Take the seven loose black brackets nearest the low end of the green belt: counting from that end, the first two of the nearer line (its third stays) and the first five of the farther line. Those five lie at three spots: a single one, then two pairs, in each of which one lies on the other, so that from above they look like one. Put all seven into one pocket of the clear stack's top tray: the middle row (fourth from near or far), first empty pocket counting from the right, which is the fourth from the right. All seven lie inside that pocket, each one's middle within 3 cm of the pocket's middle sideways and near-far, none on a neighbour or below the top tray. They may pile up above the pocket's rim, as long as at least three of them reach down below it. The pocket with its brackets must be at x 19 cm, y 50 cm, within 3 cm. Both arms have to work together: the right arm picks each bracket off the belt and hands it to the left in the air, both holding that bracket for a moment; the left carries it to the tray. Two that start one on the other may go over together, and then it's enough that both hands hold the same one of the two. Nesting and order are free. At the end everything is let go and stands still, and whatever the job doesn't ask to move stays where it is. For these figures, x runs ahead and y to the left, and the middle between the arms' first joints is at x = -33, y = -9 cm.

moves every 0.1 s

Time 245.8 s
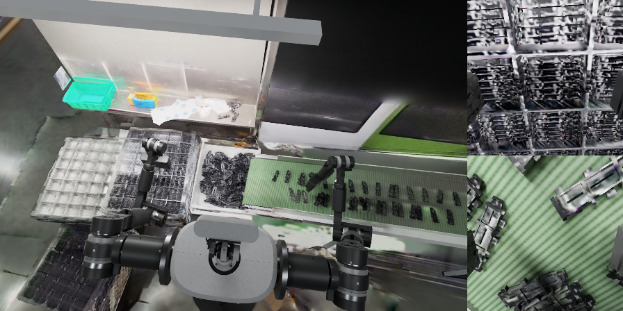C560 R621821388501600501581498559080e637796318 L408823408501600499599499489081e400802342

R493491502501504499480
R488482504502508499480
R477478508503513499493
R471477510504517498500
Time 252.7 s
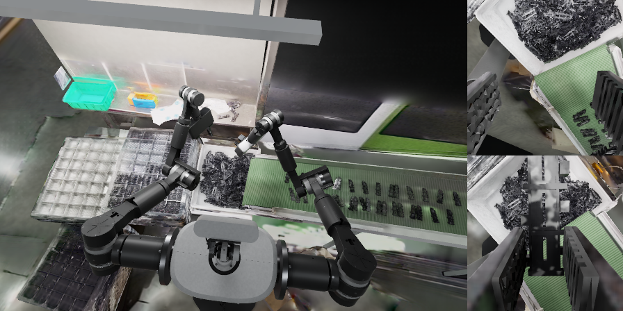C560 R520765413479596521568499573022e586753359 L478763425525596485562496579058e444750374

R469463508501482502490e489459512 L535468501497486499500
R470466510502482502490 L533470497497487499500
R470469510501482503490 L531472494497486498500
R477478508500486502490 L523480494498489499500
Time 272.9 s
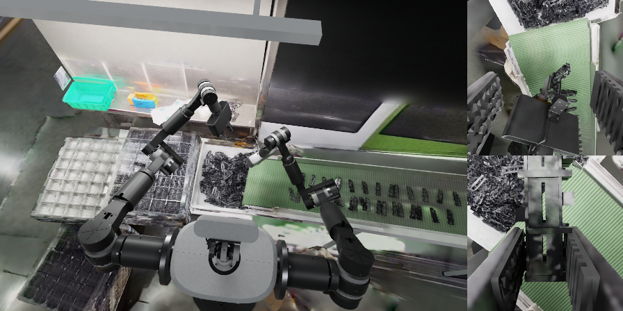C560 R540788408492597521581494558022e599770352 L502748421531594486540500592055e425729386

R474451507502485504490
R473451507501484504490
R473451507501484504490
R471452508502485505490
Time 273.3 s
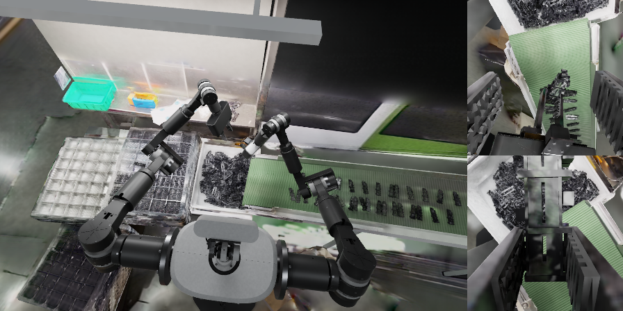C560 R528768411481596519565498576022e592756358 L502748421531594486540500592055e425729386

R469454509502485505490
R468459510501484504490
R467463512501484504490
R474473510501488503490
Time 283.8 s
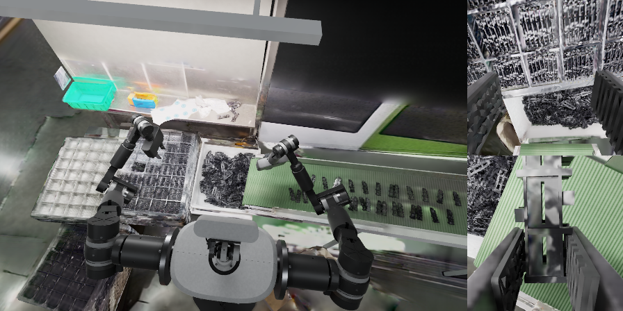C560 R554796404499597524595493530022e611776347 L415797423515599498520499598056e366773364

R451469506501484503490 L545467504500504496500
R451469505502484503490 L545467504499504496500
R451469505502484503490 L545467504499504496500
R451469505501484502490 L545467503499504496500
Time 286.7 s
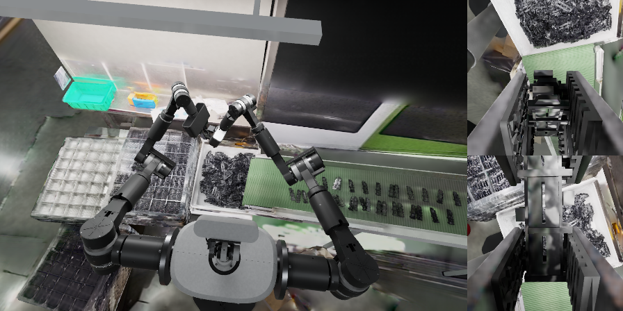C560 R486753416469594514541500591022e570726361 L477752420531594487539500592023e414744385

hold
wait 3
R500500500500500500525
R500500500500500500525
R500500500500500500516
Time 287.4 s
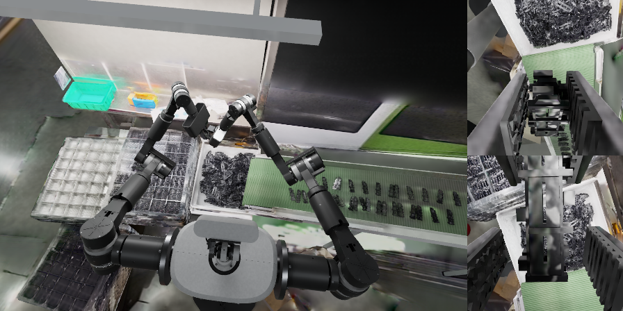C560 R486753416469594514541500591046e570726361 L477752420531594487539500592023e413744385

hold
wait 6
L491510506499499500490e493506499
L466538521499494500490e471525494
L429574534498487500490e442547485
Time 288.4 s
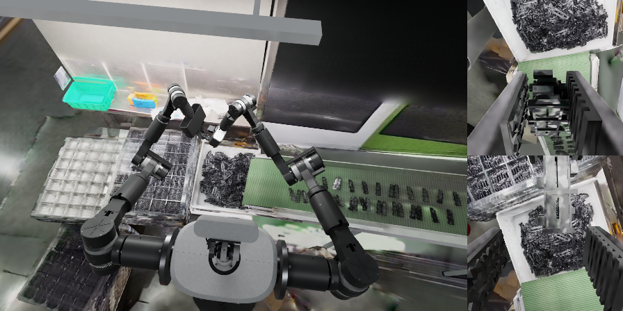C560 R486753416469594514541500591046e570726361 L468762427533594488534500594023e406750383

L391605535498483503490e419562470
L425569518499489503490e447539478
L410574508499489506490e441535469
L363599505502487512490e416542449
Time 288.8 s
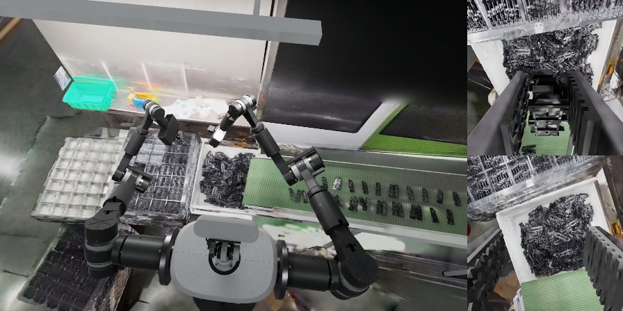C560 R486753416469594514541500591046e570726361 L427797436529596496516500599023e379768371

L401568496500490510490e442526462
L402556485500492511490e447517460
L373562480503494516490e434514448
L376552472501495517490e438506449
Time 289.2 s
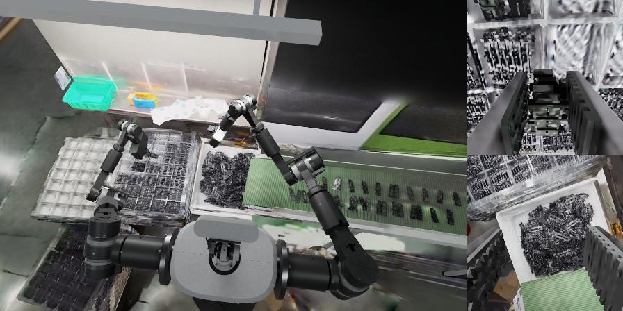C560 R486753416469594514541500591046e570726361 L386821433513599501506498600023e355777354

L423528478499498512490e463500468
L469510490499499505490e485499488
L493502497
hold
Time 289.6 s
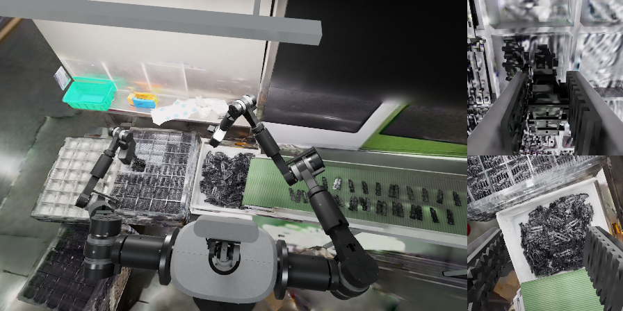C560 R486753416469594514541500591046e570726361 L366828428502600501504499600023e345777346

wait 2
R501501500e501501500
R504503501501498499500e503502501
R508506503501495498500e506503502
R513509505502493498500e509505502
R517512506503492497500e513509503
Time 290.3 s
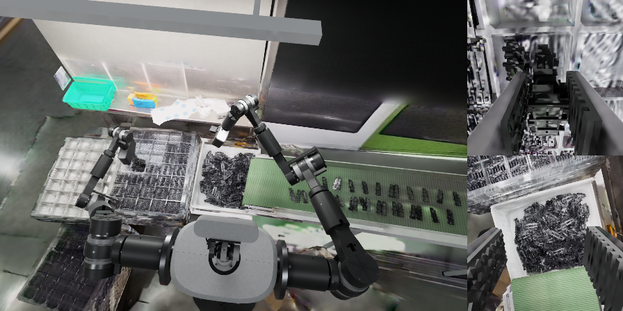C560 R490755417471594514533496594046e573727362 L366828428502600501504499600023e345777346

R522516506503490496500e515510503
R525519507503489495500e518511503
R529522507503487494500e520512503
R532523506503485494500e522513503
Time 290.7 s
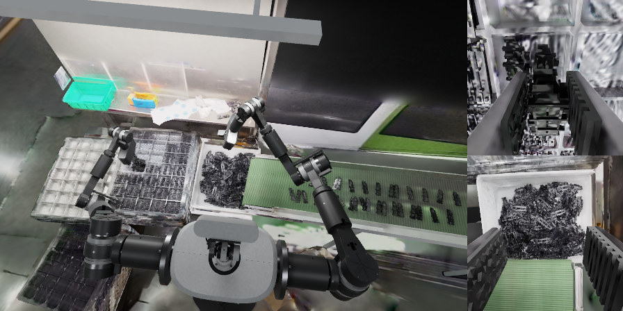C560 R501763420475596514512489599046e580732363 L366828428502600501504499600023e345777346

R535526506503484494500e525515503
R537529505503483493500e526516502
R540530503502482492500e528516501
R542532501501481492500e529516500
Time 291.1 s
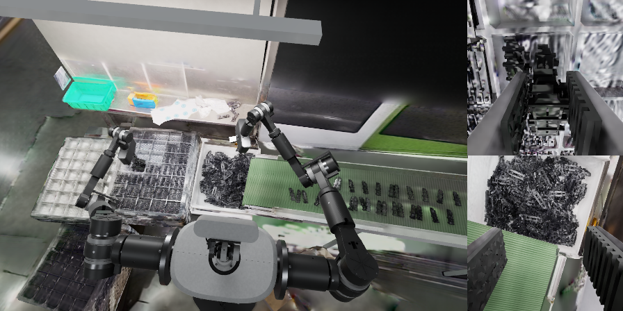C560 R516774421482598512482485597046e591738364 L366828428502600501504499600023e345777346

R543533499501480492500e531517498
R545534496501479492500e532518497
R546535494500478492500e533518496
R547537492498477492500e532517494
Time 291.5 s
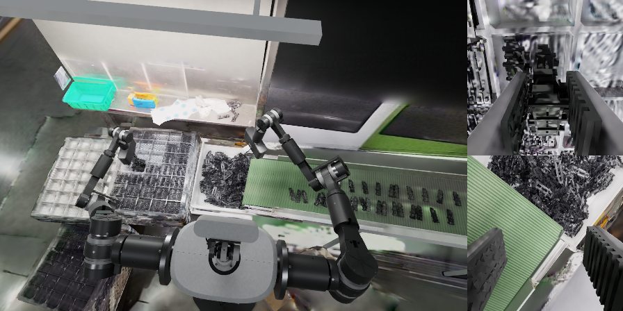C560 R534789419491599508448489585046e604745362 L366828428502600501504499600023e345777346

R547536489497477492500e532517493
R546535486497478493500e533516492
R545535484496478493500e533516490
R546534482496477493500e532515489
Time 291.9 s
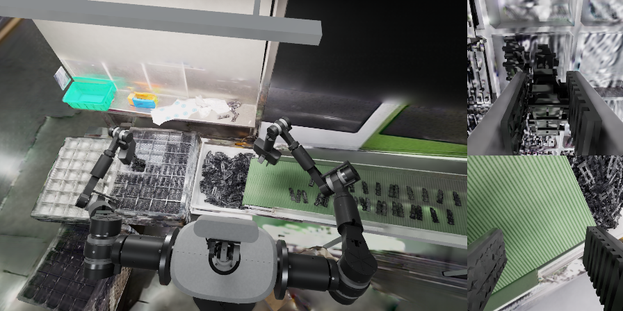C560 R553803413500600501420500560046e617752359 L366828428502600501504499600023e345777346

R544532480495477494500e532514488
R544531479494478495500e530512488
R541529478493480496500e528511487
R539527477493481496500e526510487
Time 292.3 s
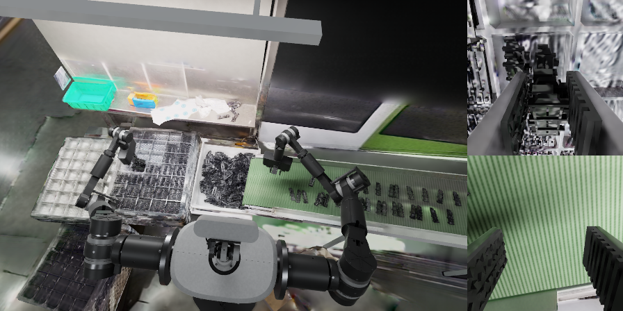C560 R570815404508599494405510529046e629757354 L366828428502600501504499600023e345777346

R536524477493481496500e524509487
R534522477493483497500e523508487
R531519478494484498500e521507488
R528517479494486498500e519506489
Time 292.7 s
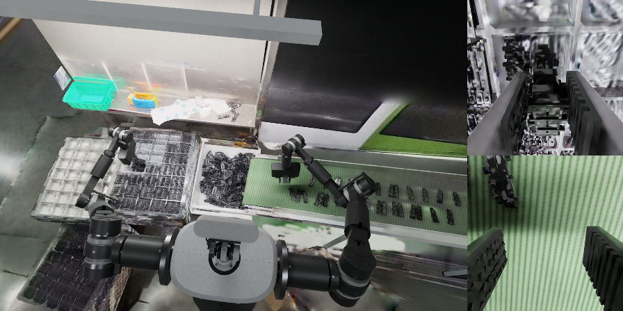C560 R583824394515598487401515501046e638760349 L366828428502600501504499600023e345777346

R524514481494488498500e515504491
R520512484495490499500e513503492
R515509487496492499500e510503493
R511506491497494499500e507502495
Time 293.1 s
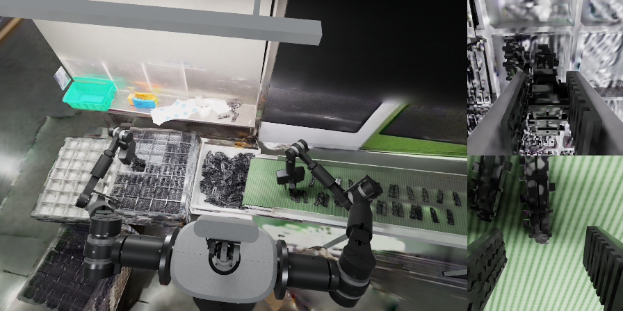C560 R590828388519597483402516485046e643761346 L366828428502600501504499600023e345777346

R506504495499497500500e504501497
R503502497e503501498
R501501499
hold
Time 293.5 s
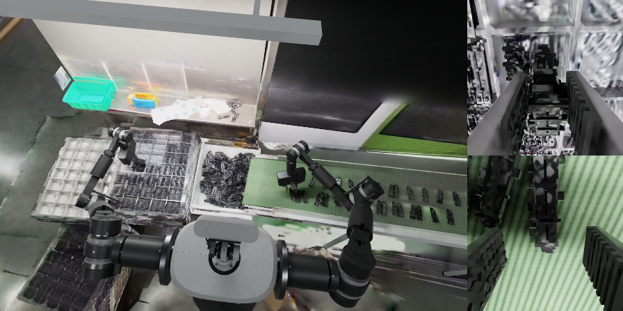C560 R592829387519597483403516484046e644762345 L366828428502600501504499600023e345777346

hold
hold
R501505499499499500488 L500503501
R501510499499499500488 L500506501
R502512499500500499495 L500507500
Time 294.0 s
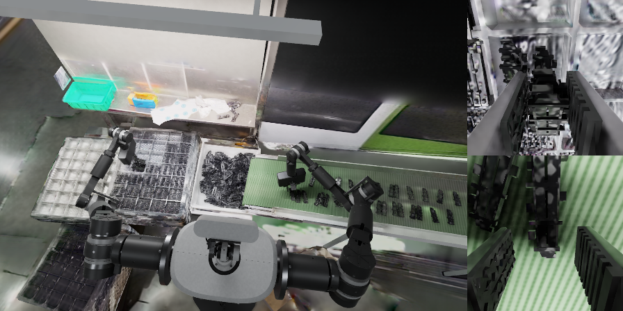C560 R592832387519596482403516483036e644762345 L365829428502600502504498600023e345777346

R502512499 L500508500
R501509499 L500508499
R501505499e502495502 L500508499
R500503499e503493503 L500508499
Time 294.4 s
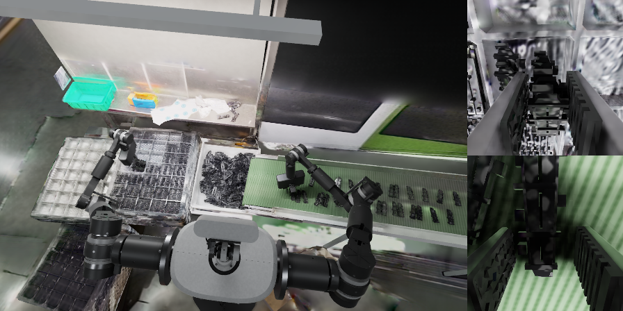C560 R592836386520596482403516482036e644763344 L365832428502600502504498600023e345778345

R502502500 L500508500
R501502500 L500506500
L500504499
R500501500500499500465 L500502499500500500514
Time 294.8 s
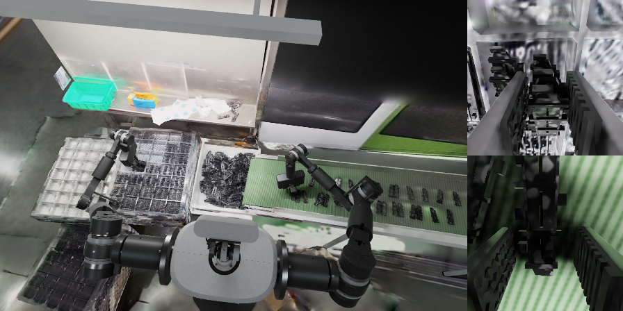C560 R592836386520596482403517482029e644762345 L365834428502600501504498600025e346778345

R500501500500499500465 L500501500500500500508
R501500500500500500479
R501500500500500500479
R500500500500500500479
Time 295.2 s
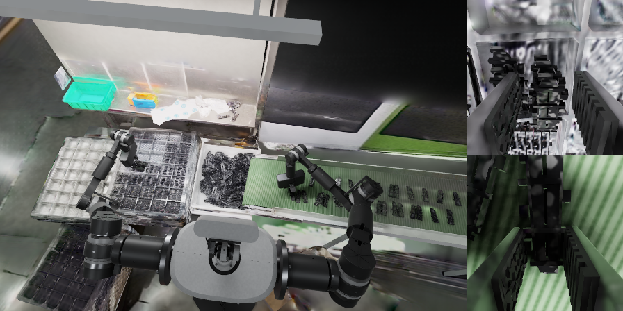C560 R592836386520596482403517482022e644762345 L365835428502600501504498600032e346779345

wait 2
R497494501 L502494500
R495489501 L504488500
R487482504500504501490 L513480500
R478476506500508501490e487489512 L522475500500501499500
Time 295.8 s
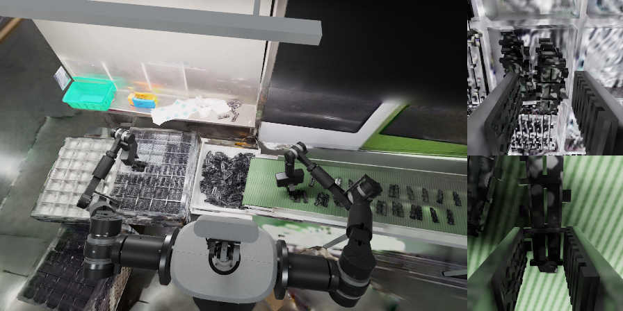C560 R589831386519596480402516486022e642761347 L369829427502600501504499600032e347778346

R471474508501513502490e483490514 L530474501500503498524
R468473509501517502490 L533474502500503497524
R466474509501518502490 L535474502500503497510
R465475509501518503490 L536474501500504497500
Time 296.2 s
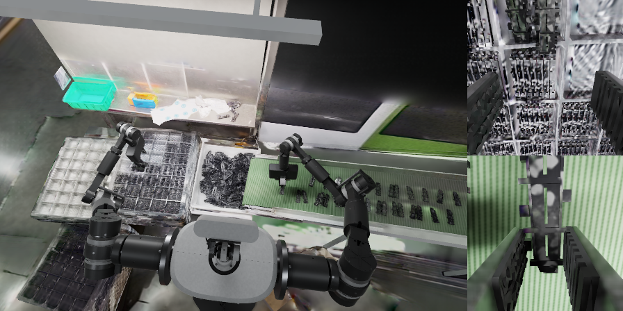C560 R576820390511597478402514513022e634758352 L382818427506600499508500600055e352776352

R465475509501518503490 L536475501500504497500
R465475508501518503490 L536475501500503497500
R465475508500517503490 L536475501500503497500
R466475509500517503490 L536475501500504497500
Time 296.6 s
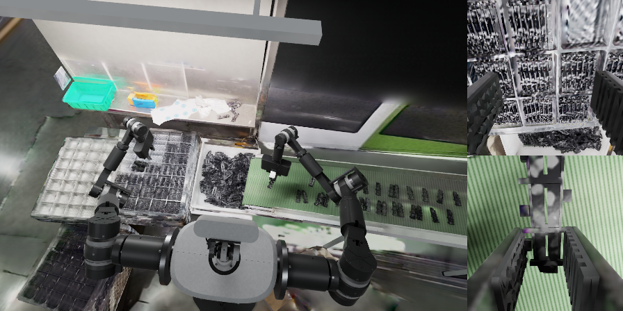C560 R562810394501597477409510540022e625756355 L397808427510599498513501599055e359775358

R465475509501518503490 L536475501500504497500
R465475508501518502490 L536474501500503497500
R465474508501517502490 L536474501500503496500
R465474508501517503490 L536474501500504496500
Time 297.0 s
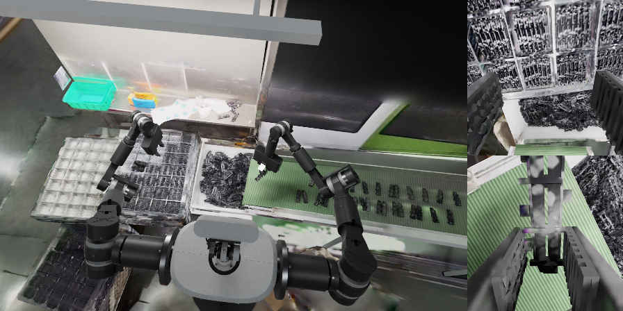C560 R547799397491597479424507564022e615754358 L412798426515599497518501598055e367772365

R465475508501518503490 L536475501500504497500
R466475508500518503490 L537475501499503497500
R466474508500518503490 L537474500499503497500
R465474508501518502490 L536474500500504497500
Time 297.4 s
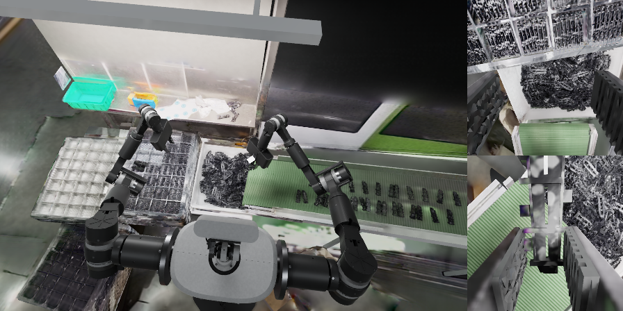C560 R533789401482597483446504584022e606751361 L427787426519598494523501597055e377767372

R465474507501517502490 L536474500500504497500
R465474507501517503490 L536474500500503497500
R466475508501517503490 L536474501500503497500
R466475508501517503490 L536474500500503497500
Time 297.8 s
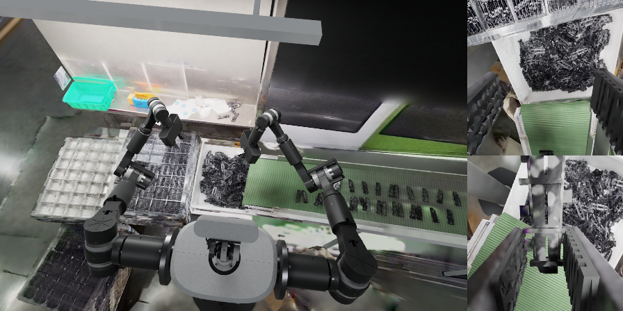C560 R519778405475596491471502596022e596746362 L442777426523597493527501596055e388761378

R466474507501518502490 L536474500500504497500
R465474507501518502490 L536475500499504497500
R465474507501517503490 L536474498499503497500
R466474507500517503490 L536473497500503497500
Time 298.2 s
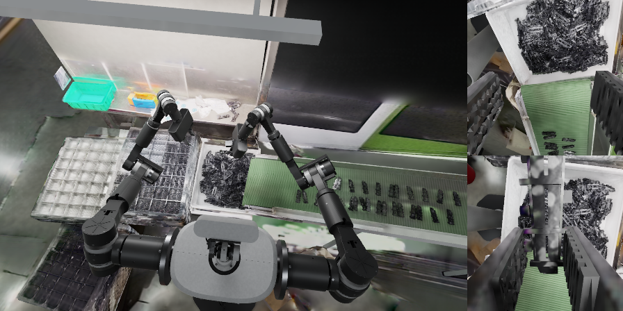C560 R505768409471596500500500600022e585740363 L457766425526596490532501595055e398754382

R466474509500518502490 L536474496500504497500
R466473509501518502490 L535474494499504497500
R467474509501517503490e479474499 L533475492499503497500
R469476509501517503490e481472499 L531476491500503497500
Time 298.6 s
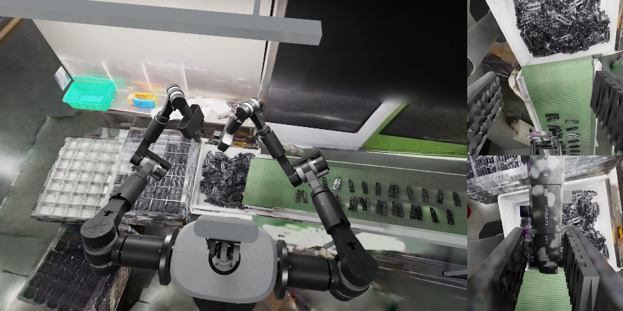C560 R492757414468594509529500596022e575731362 L471756422530595488537500593056e408747385

R479482508501513501490 L523481492500503498500
R485486504501509501490 L516487494
R492493502500505500490 L508494497
R497498500 L502498499
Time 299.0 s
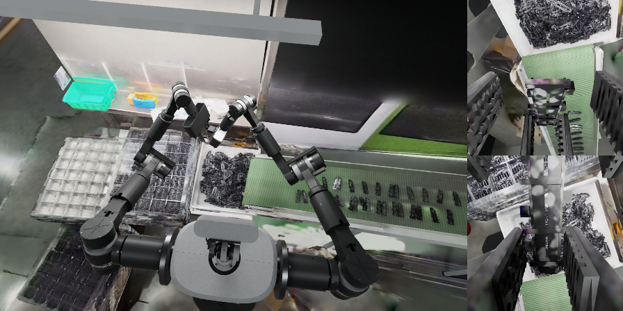C560 R487753416469594513540500592022e571726361 L477752420531594487539500592056e413743385

hold
hold
hold
L501500499500500499483
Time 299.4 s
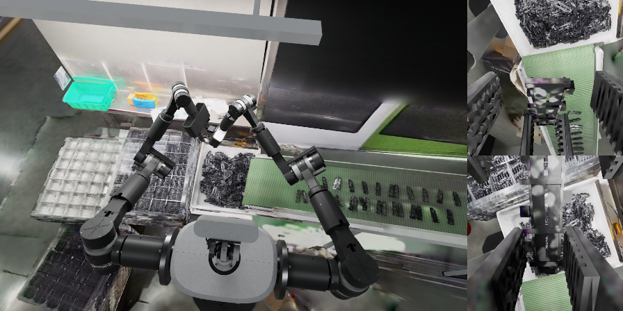C560 R486753416469594513540500592022e570726361 L477752420531594487539500592056e413743385

L502500499500500499483
L502500499500500500493
L503500499
L503500499
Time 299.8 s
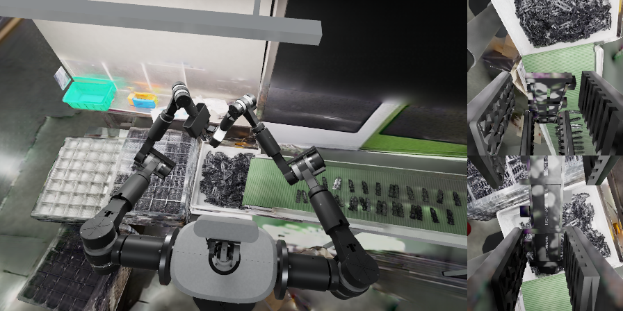C560 R486753416469594513540500592022e570726361 L478751420531594487539500592040e413743385

L501500499500500500461
L501500500500500500461
L501500500500501500478
L500500499500501500479
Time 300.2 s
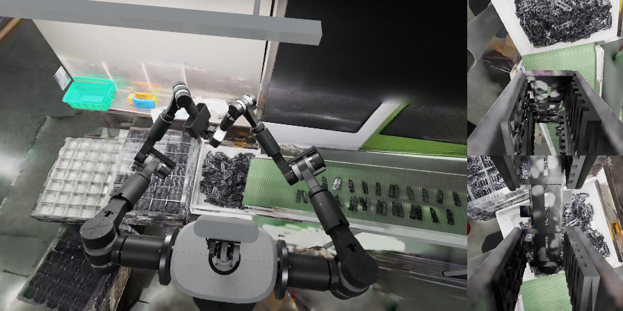C560 R487753416469594514540500592022e570726361 L478751420531594487539500592022e414743385

L500500500500500500479
L500500500500500500479
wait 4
R500500500500500500525
R500500500500500500525
R500500500500500500516
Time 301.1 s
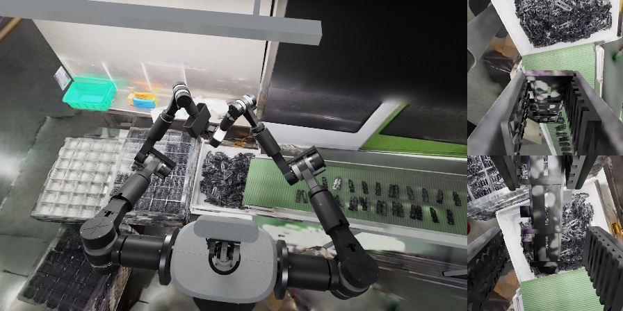C560 R487753416469594514540500592046e570726361 L478751420531594487539500592022e413744385

hold
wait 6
L493508504500499499490e494506499
L474528514499495499490e477520496
L447554524497491499490e456537490
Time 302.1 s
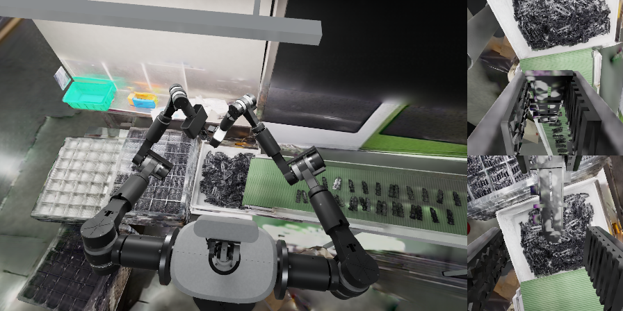C560 R487753416469594514540500592046e570726361 L471759424533594487536500593022e407750383

L419578527497488501490e437550480
L395595522498486504490e423556467
L375602511499486507490e414554455
L362599497499486510490e412545445
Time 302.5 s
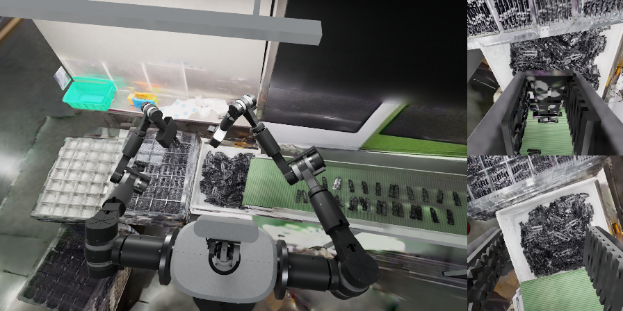C560 R487753416469594514540500592046e570726361 L427797432529595493517502598022e377769370

L416556492499492507490e448523465
L417548485500494509490e452515463
L390554479502494513490e438513450
L384550470500495515490e438506448
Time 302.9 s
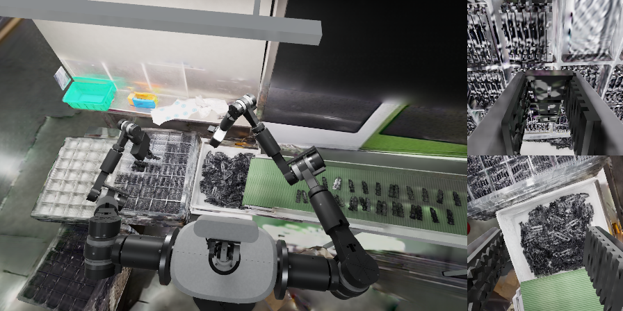C560 R487753416469594514540500592046e570726361 L386819426515599497508502600022e353777352

L410532473500498513490e454499460
L446516482500499509490e473497476
L479506492499499504490e489498491
L496501498
